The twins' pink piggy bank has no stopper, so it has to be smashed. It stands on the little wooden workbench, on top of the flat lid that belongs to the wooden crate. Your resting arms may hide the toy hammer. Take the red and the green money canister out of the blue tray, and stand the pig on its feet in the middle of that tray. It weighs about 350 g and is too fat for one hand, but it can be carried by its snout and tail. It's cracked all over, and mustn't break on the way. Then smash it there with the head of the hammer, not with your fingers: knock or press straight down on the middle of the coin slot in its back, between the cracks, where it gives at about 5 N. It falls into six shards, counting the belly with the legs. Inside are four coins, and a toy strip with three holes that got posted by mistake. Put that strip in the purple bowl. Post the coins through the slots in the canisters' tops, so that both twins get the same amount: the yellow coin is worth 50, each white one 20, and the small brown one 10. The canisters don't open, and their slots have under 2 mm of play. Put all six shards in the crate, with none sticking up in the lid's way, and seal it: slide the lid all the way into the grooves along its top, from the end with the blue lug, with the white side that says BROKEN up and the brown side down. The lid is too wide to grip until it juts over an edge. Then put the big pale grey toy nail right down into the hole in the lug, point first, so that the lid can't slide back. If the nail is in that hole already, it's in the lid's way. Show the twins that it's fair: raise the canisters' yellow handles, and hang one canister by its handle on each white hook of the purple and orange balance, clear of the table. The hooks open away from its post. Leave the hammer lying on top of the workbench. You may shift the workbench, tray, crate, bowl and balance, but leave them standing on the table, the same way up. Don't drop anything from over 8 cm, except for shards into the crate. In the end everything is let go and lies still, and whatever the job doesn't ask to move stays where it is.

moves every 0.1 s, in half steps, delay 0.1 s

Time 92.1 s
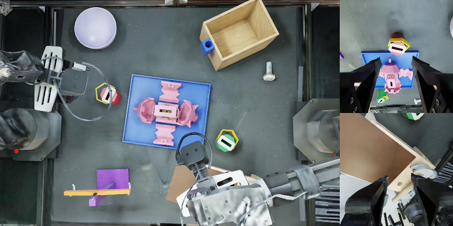C586 R525661218527596498587476542033 L430668284521598498513500599047

R441490539491466507500
R441490539491464507500
R441488539491464507500
R441488539491464507500
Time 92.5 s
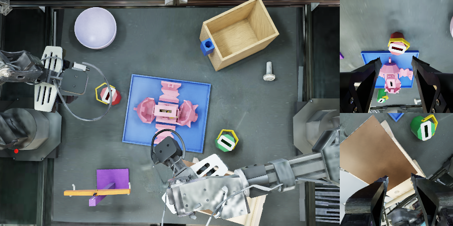C586 R516661223526596499575480564033 L430668284521598498513500599047

R441490541491464507500
R443490540491464507500
R443498540491464507500
R444504539491464507500
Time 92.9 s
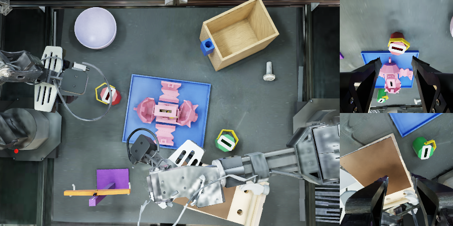C586 R508662229526597500557485581033 L430668284521598498513500599047

R443520540489464509500
R443532540489464509500
R453548537492470509500
R459556532493476508500
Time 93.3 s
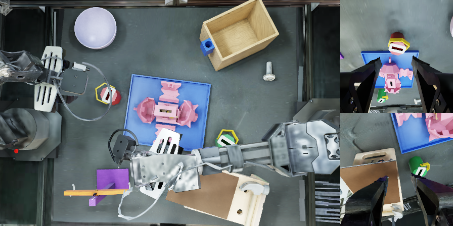C586 R500669234525597500536491593033 L430668284521598498513500599047

R465560527495478507500
R473566527495482504500
R473568524495484504500
R475562523495486504500
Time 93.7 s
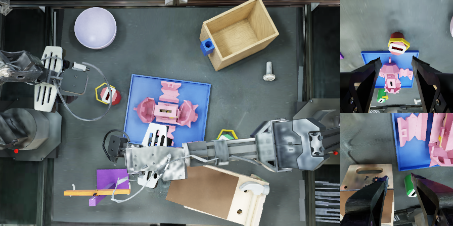C586 R495681238523597500522494597033 L430668284521598498513500599047

R482536519497492505500
R486528518497494505500
R487524516497494505500
R487526516498494504500
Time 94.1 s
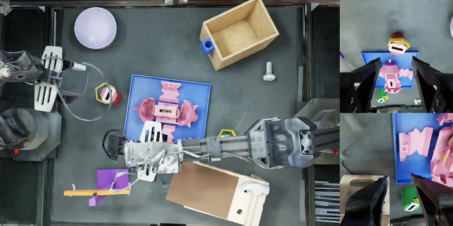C586 R493690239523597500516496599033 L430668284521598498513500599047

R488520514498496504500
R489508511498498507500
R491504512
R493502511
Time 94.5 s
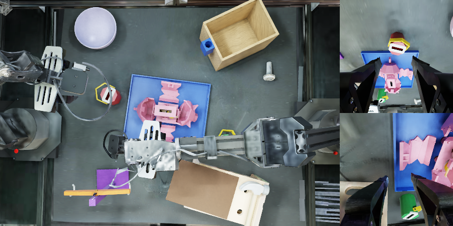C586 R492695240523597500514496599033 L430668284521598498513500599047

R493500511
R493500513
R493502511
R493500513
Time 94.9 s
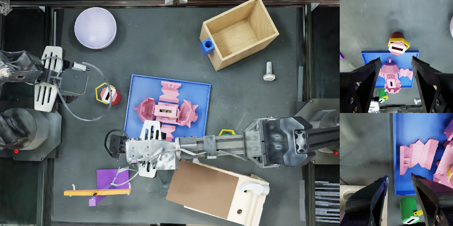C586 R492698240522597500514497599033 L430668284521598498513500599047

R494496512
R493492511
R493490511
R494490512
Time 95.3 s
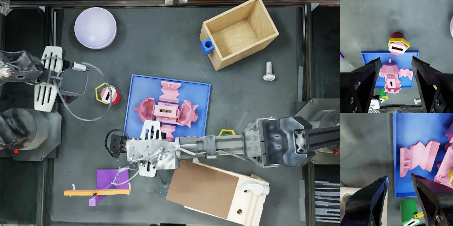C586 R492700240522597500514497599033 L430668284521598498513500599047

R493488511
R493488511
R493488508
R495488504
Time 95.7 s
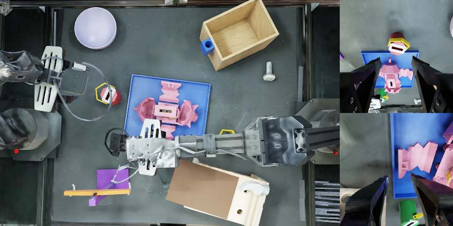C586 R491700241522598500514497599033 L430668284521598498513500599047

R497488500
R497488500
R497488500
R497492500
R497492500
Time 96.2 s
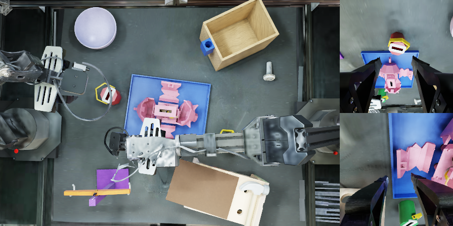C586 R491699242521598500514497599033 L430668284521598498513500599047

R500496500
R500496500
hold
hold
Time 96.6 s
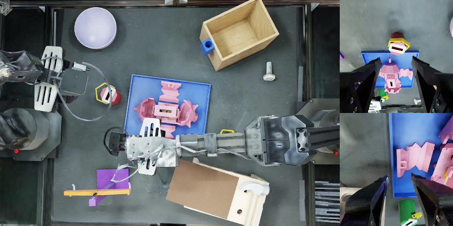C586 R491698242520598500514497599033 L430668284521598498513500599047

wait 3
R504516505500498497500
R503528508
R503534510
R503530508500498500500
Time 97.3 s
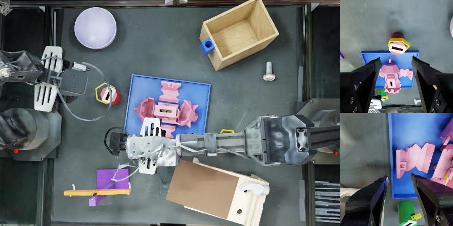C586 R491699242521598500513497599033 L430668284521598498513500599047

R502528506
R502524503
R501522502
R503526500
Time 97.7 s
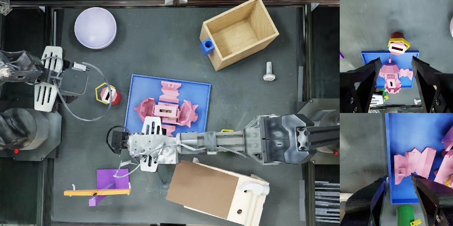C586 R491703243520598500513498599033 L430668284521598498513500599047

R503520500
R504522502
R503524500
R503522500
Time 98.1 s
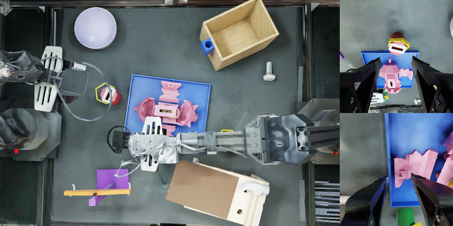C586 R491705243519598500513498599033 L430668284521598498513500599047

R503518500
R506518501
R506518501
R506518501
R502516503
R504516502
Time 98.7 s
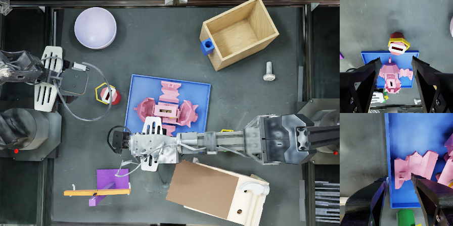C586 R491706243519598500513498599033 L430668284521598498513500599047

R503512500
R503506500
hold
hold
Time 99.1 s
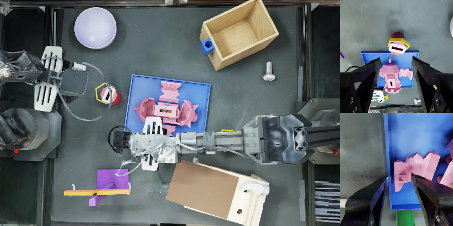C586 R492707243520598500512497599033 L430668284521598498513500599047

hold
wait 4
R498498501500500500467
R499498498500500500467
R499500498500500500481
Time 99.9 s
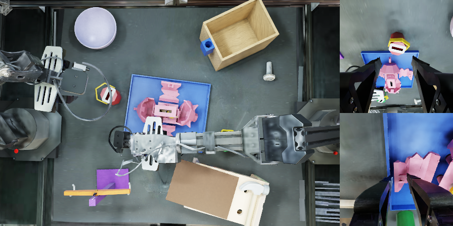C586 R492708243521598500512497599018 L430668284521598498513500599047

R499500498500500500485
R498500501500500500485
R500500500500500500485
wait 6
R494474499
R492448499501500504490
R497414505
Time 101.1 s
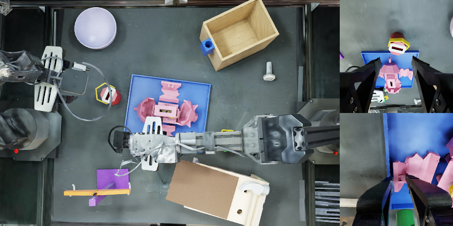C586 R492706243521598500512497599016 L430668284521598498513500599047

R503390510499498506490
R510366520501496507490
R515358529499494508490
R519356531501494507490
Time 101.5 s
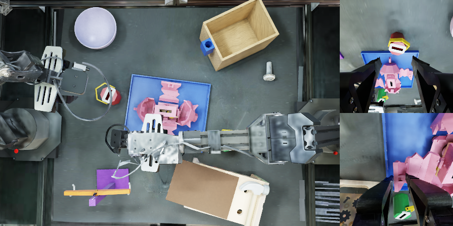C586 R494692245522598500511497599016 L430668284521598498513500599047

R522360531499494506490
R526362533499494506490
R530364538499494506490
R541376549501492504490
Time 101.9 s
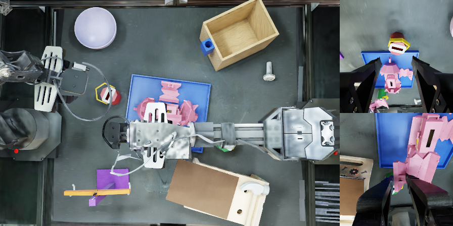C586 R498672251522598501507498600016 L430668284521598498513500599047

R551390562501490504490
R554412565501490504490
R556434565501490504490
R553456558501490502490
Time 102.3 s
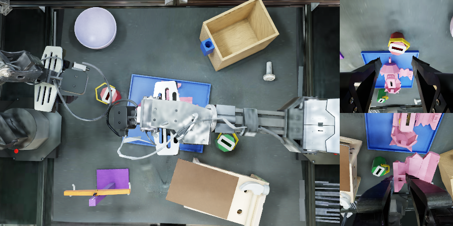C586 R506656261521598502500498600016 L430668284521598498513500599047

R553468558501490502490
R555480561501488502490
R554486562501490502490
R554490562501490502490
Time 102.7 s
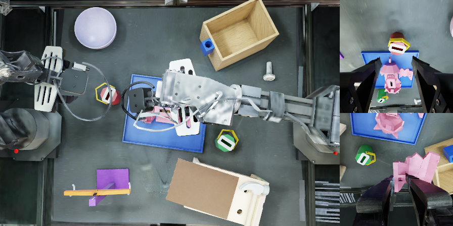C586 R514652272521598504493497600016 L430668284521598498513500599047

R556492565501490502490
R554492562501490502490
R554492562500490503490
R555494563501490502490
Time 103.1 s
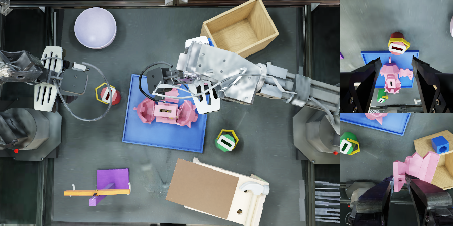C586 R523651283520598506486497599016 L430668284521598498513500599047

R555494561501490502490
R555496561500490500490
R557498562500488500490
R554498562500490500490
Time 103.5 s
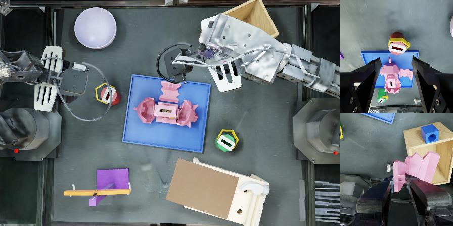C586 R532651295519598507479497598016 L430668284521598498513500599047

R554500559500490500490
R555504561502490499490
R554506559500488500490
R553514560500490500490
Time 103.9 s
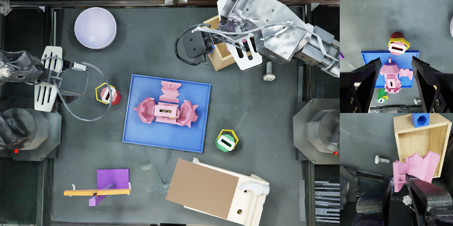C586 R541651306519598509472497596016 L430668284521598498513500599047

R553520560501490502490
R550524557500490500490
R546534553500490500490
R546546548502492499490
